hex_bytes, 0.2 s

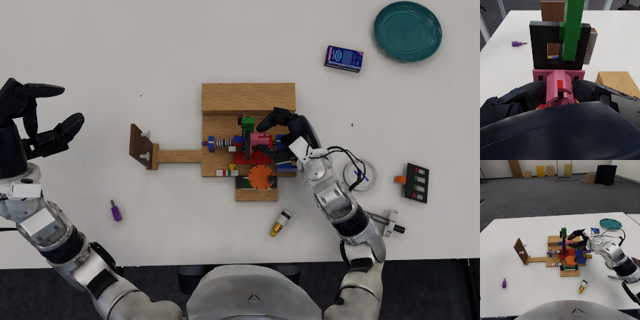R 43 693 202, -94 35 3, 3 -1 100, 26, tips -20 63 119, -20 104 119, -53 46 56. L -234 441 176, 80 15 57, -17 -87 47, 38, tips 9 60 125, 14 113 123, 51 52 62. Camera 832, 0 98 22, 100 0 0

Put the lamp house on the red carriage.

7C580480E800800800E278008008008008008008008008008008008008008008008B4800800800800800800800800800
